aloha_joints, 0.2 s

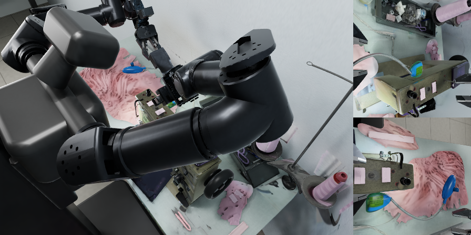R joints -134 -36 134 -137 -100 21 4, 289 -4 348, 3 57 -82, 100 -4 0, 45. L joints -34 62 -33 -99 25 14 -85, 423 241 315, -14 -73 -67, -98 18 0, 37. Camera -43 -500 1012, 38 48 -79, 78 -62 0
[-0.598, 1.074, -0.573, -1.727, 0.429, 0.246, -1.491, 0.35, -2.342, -0.631, 2.346, -2.397, -1.746, 0.360, 0.064, 0.42]

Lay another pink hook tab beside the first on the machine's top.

done
